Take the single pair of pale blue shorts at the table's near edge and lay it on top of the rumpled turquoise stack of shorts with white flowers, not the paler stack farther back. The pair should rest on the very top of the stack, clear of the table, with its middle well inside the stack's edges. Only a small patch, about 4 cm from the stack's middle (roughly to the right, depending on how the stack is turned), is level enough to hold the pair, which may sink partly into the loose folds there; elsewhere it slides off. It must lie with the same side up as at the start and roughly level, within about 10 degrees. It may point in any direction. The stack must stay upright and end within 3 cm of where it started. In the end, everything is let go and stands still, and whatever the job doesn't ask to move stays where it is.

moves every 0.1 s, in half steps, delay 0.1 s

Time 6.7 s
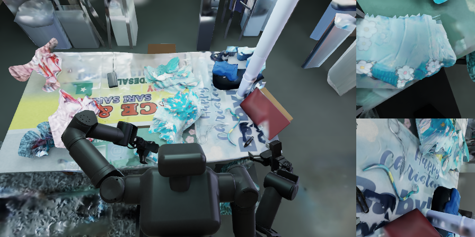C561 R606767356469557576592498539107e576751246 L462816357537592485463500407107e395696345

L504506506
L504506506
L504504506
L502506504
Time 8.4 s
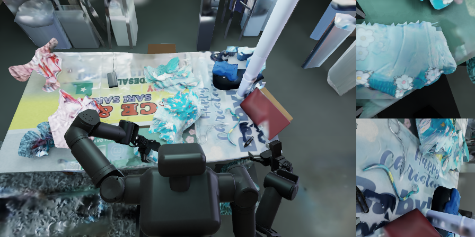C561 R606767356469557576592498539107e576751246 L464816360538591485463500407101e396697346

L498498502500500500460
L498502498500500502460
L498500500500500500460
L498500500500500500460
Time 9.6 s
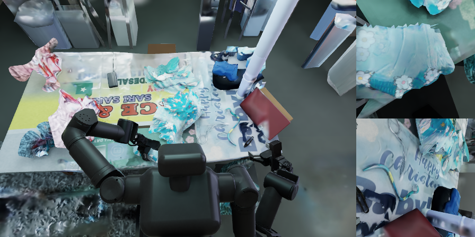C561 R606767356469557576592498539107e576751246 L463809359538591484463499407090e394691344

L504404506
L504398504
L507396510
L511396519
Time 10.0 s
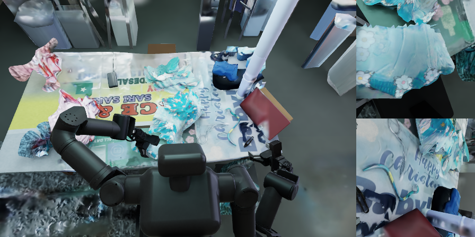C561 R606767356469557576592498539107e576751246 L463790360538591484463499407090e390680338

L516400531
L522402539
L524416541
L524430539
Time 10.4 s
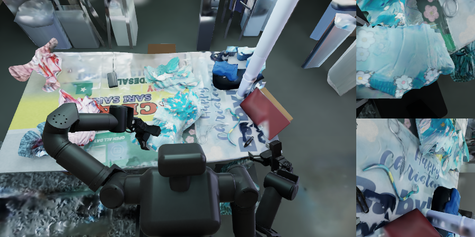C561 R606767356469557576592498539107e576751246 L467772365538591484463499407090e389672335

L513462525
L505486512
hold
hold
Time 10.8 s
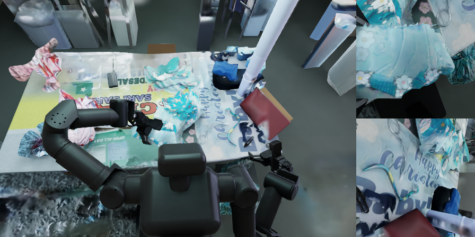C561 R606767356469557576592498539107e576751246 L468767369538591485463500407090e391669335

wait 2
L502500508502500502490e504498504
L500502532504498504490e511500515
L501506566510494509490e523506527
L505506596513490513490e534512540
L516504617515488513490e545518550
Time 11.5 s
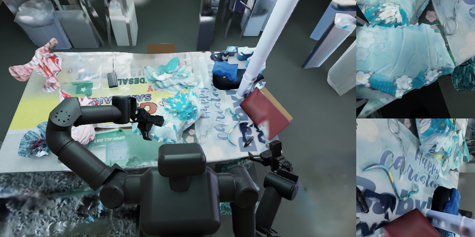C561 R606767356469557576592498539107e576751246 L468768384532595493468504405090e397671341

L529502632517486511490e557526557
L545500639518484507490e565536560
L561496635514480503490e573546560
L574496624510476499490e579556556
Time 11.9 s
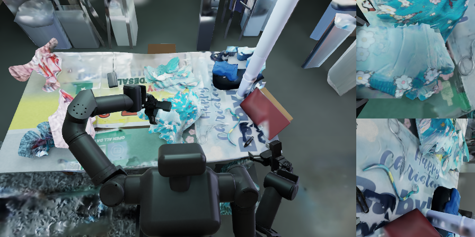C561 R606767356469557576592498539107e576751246 L476768408527596506478512403090e407677351

L584500611508474494490e581564550
L587506591503472490490e582568542
L582514570495470486490e580570532
L573522552491468485490e575570522
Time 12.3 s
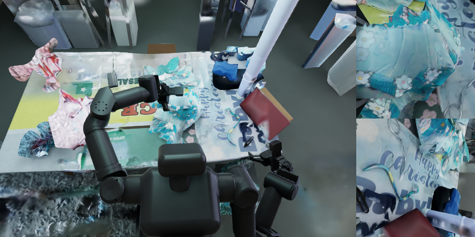C561 R606767356469557576592498539107e576751246 L492768428530594514499515401090e423689360

L562532533487468485490e569566514
L555536515485472485490e562558507
L540536504483476487490e550548503
L530530500486482491490e538536500
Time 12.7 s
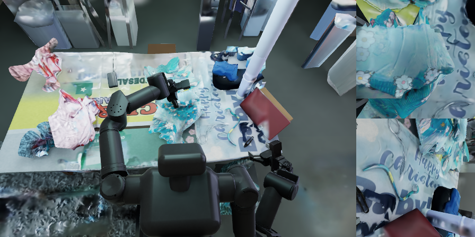C561 R606767356469557576592498539107e576751246 L503775432536593511521503402090e436700362

L516520499492488496490e522522499
L508508498e508508498
hold
hold
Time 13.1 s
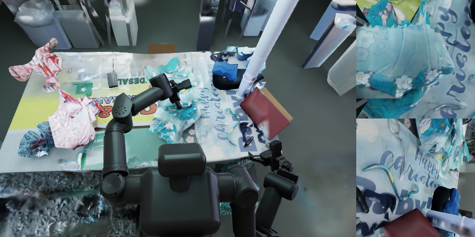C561 R606767356469557576592498539107e576751246 L505777432537592510525500403090e439704362

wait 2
L500516500
L500530500
L498536500
L498522500
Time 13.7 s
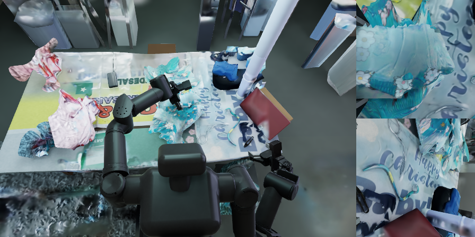C561 R606767356469557576592498539107e576751246 L505781432537592510525500403090e440705362

L498516500
L500516500
L500520500
L500516500
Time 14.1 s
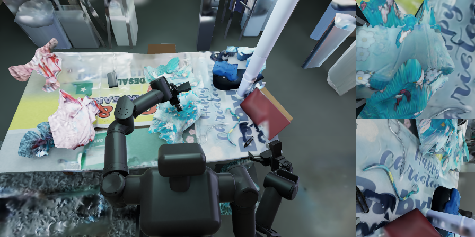C561 R606767356469557576592498539107e576751246 L505784432537592510525500403090e441707362

L500512500
L498512500
L500512500
L500512500
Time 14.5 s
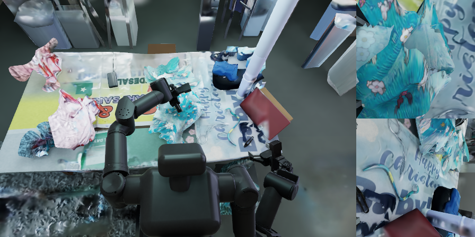C561 R606767356469557576592498539107e576751246 L505786432537592510525500403090e441708361

L500508500
L498506502
hold
hold
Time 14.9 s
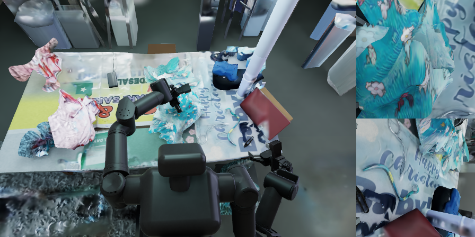C561 R606767356469557576592498539107e576751246 L505787432537592510525500403090e442709361

hold
hold
L500502498500502500518
L500500498500502500518
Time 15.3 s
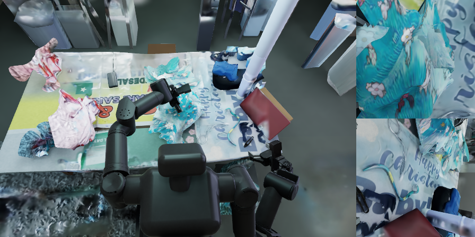C561 R606767356469557576592498539107e576751246 L505788432537592510525500403095e442709361

L500500500500500500516
L500500500500500500506
hold
hold
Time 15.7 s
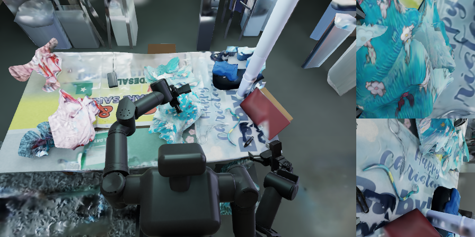C561 R606767356469557576592498539107e576751246 L505788432537592510525500403107e441708361

hold
L500480500
L500458500
L498424496
L497404490
L489398473
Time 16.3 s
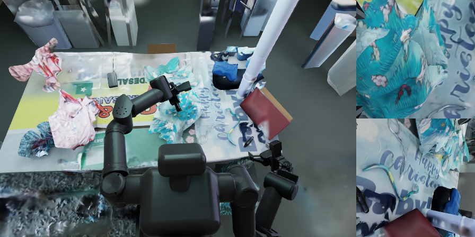C561 R606767356469557576592498539107e576751246 L504776430537593509525499403107e436703362

L484404459
L482424459
L488438465
L495466480
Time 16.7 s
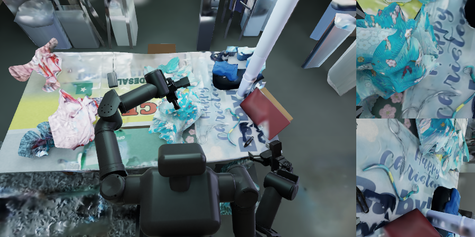C561 R606767356469557576592498539107e576751246 L500760422537592509525500403107e427696361

L500486494
hold
hold
hold
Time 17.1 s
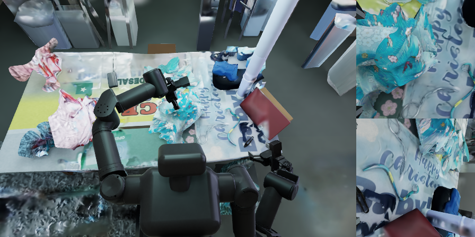C561 R606767356469557576592498539107e576751246 L500759422537592510524500403107e426694361

hold
hold
hold
hold
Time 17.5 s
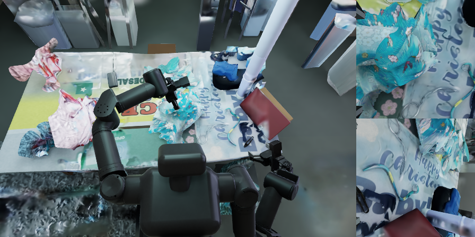C561 R606767356469557576592498539107e576751246 L500759422537592510525500403107e426694361

hold
hold
hold
hold
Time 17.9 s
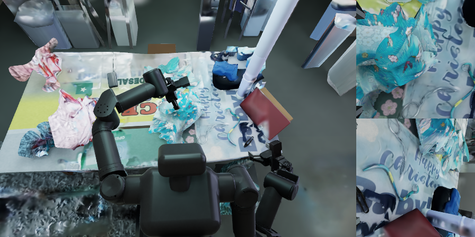C561 R606767356469557576592498539107e576751246 L500759422537592510525500403107e426694361

hold
hold
hold
hold
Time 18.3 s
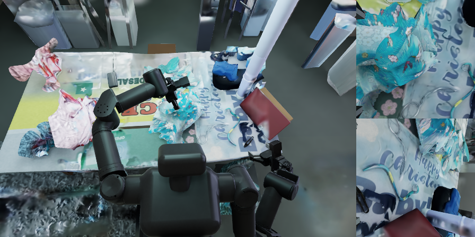C561 R606767356469557576592498539107e576751246 L500759422537592510525500403107e426694361

done
